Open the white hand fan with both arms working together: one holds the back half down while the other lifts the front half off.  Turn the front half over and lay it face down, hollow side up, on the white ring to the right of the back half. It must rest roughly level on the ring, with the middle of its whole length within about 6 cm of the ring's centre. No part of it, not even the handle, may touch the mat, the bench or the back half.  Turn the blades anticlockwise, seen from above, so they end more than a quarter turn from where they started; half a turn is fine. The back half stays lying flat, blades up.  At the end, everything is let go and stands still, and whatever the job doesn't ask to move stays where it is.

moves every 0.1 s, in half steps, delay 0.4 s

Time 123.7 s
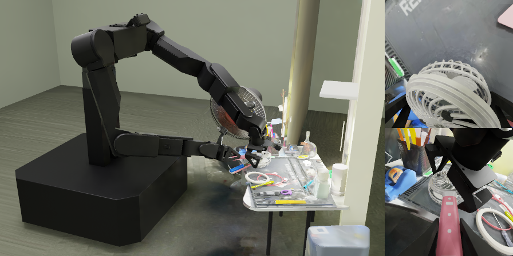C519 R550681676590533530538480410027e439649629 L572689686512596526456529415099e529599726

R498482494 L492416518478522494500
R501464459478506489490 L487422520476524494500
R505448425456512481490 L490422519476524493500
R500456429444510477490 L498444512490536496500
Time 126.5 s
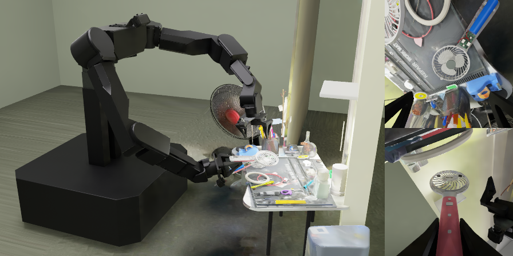C519 R550677647596474513482482597027e458632612 L570666685520598500417517554099e538574742

R503530486494504500490 L514528507
R500524489 L514528507
R500522496e522496539 L513528506
R500514496e516494524 L509516507
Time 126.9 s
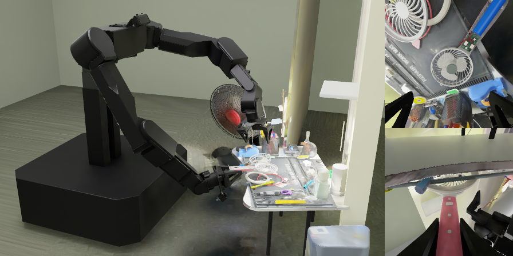C519 R551686647595474519480499598027e464633622 L571671685520598500417517554099e537577739

R501506502494496502490 L507504508
R504496494 L507498506
R503494492 L509496505
R503494492 L509496505
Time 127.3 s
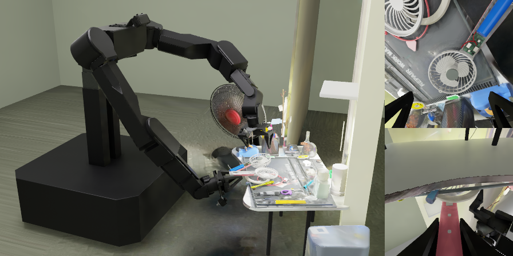C519 R550691647595475518481500598027e466634628 L572677685520598501417517553099e537580737

R503494492 L509496505
R504494494 L506496504
R503494497 L503496503
R503496497
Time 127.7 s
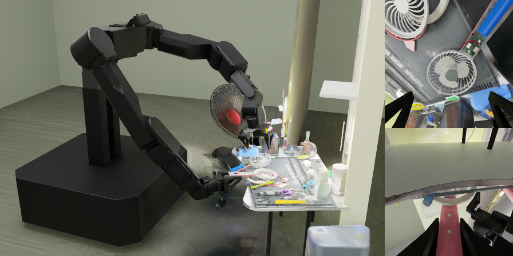C519 R550691647595475519481500598027e467633629 L573677686520598501417517553099e537580736

hold
hold
hold
R499498498500502500532 L501500502500500500460
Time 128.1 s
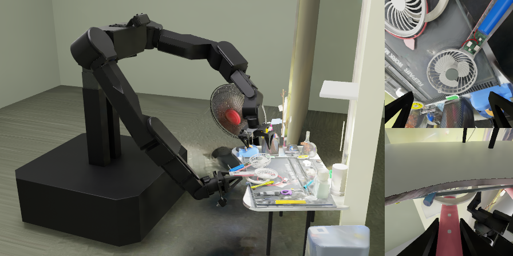C519 R551690647595474519481500598027e467633629 L573677686521598501417517553099e537580736

R499498498500502500532 L500500500500500500460
R497500499500500500527 L500498500500500500463
R499502496500500500507 L500498500500500500483
R499502496
hold
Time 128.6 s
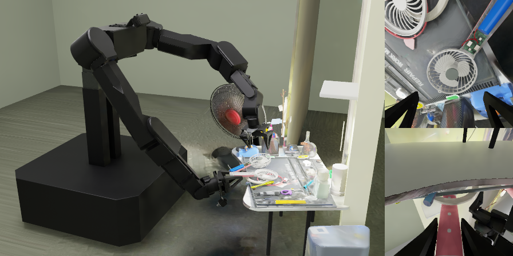C519 R551690647595474519481500598051e467633629 L573677686521598501417517553065e537580736

hold
hold
R487474499491496525500
R473450498481494550500
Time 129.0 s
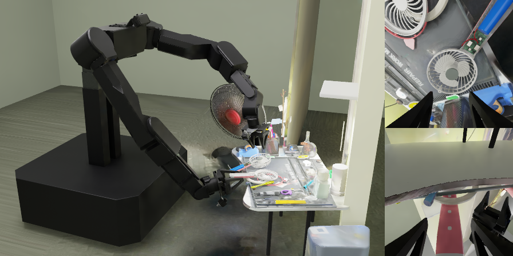C519 R551690647595475519481499598057e466633627 L573677686521598501417517553047e537580736

R459422512481486561500e451412300
R458412540479482573500e478390328
R460424580480480581500e513386379
R460442600479482588500e539390424
R461456610479480583500e562398471
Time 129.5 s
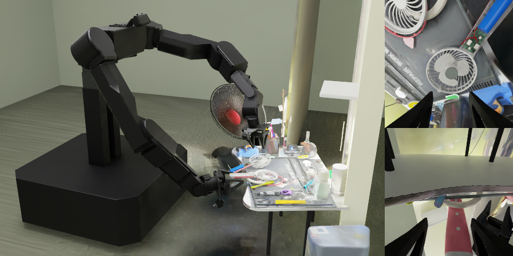C519 R551690642598496518482507598057e464628614 L573677687521598501417517553047e537580737

R475458617485478566500
R490476601485482555500 L501512497502500499500
R495492597483484554500 L503526497503500497500
R499506580481486550500 L504534494505500496500
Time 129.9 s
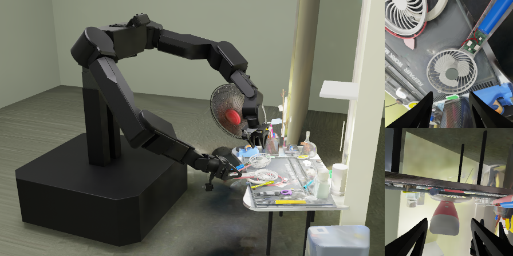C519 R546685651584551519472510596057e468613601 L573677686521598501417517553047e537580736

R510520563482488548500 L493542492506502500500
R515542526485494534500 L497538493
R520548501489500515500 L502530495504500499500
R511546489493504509500 L506524500
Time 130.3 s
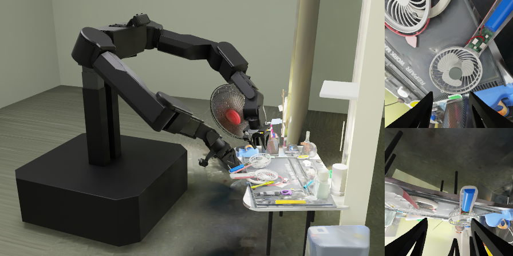C519 R543684669547586517458505591057e483600610 L574680686523597503417518554047e536582733

R504540494496502506500 L502522499
R494538511 L499522498
R491536516 L499520496
R490524513 L499514496
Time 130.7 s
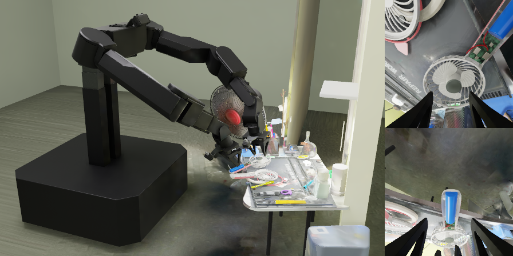C519 R548689669538592511456507590057e489598619 L575685686523597505418517554047e535585729

R491516510 L498508494
R490510513 L498504494
R490510513 L496504495
R491510514 L496504495
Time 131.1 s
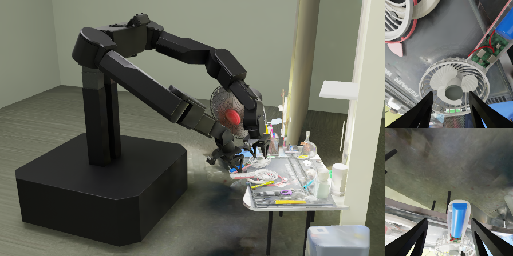C519 R548694669536593511456507590057e489600622 L575688686523597505417517554047e534587727

R491510514 L496504495
R490508513 L496504495
R494504507 L497502497
R497500503
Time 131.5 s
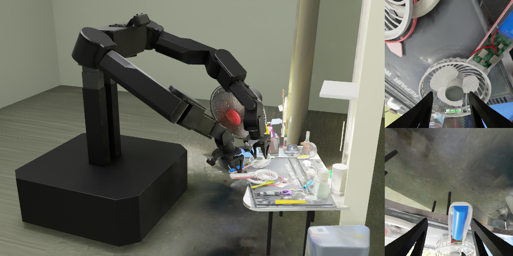C519 R548694669536593511456507590057e489601622 L576688686524597505417517554047e534588727

hold
hold
R496502506500500500463 L498502501502498499469
R495504510500500500463 L496504501503498501469
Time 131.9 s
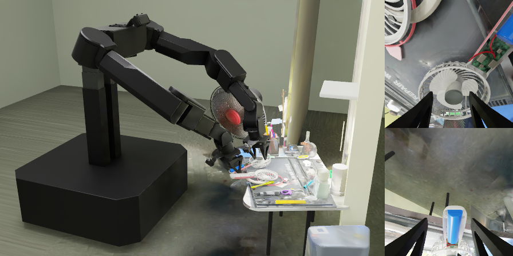C519 R547695671536593511456506590057e489601623 L575689685523597505418517554047e533588726

R495504510502500499477 L492504497501500502482
R498502505502500499493 L494502496500500500494
R498502505501500502493 L492504497491464499494
R497502503501500502493 L492504497481428497494
R497502503 L490504502473416498504
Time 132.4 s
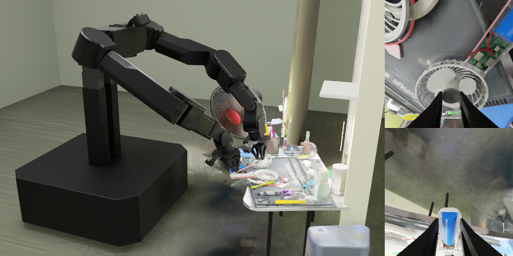C519 R547696671536593511456506590027e489602623 L575689686524597506418517554022e533589727

R494502507 L488504503474414500500
R494502507 L486506503476416499500
R495502504 L488506503475416497500e481558550
R495502504 L486504501473416498500e476560542
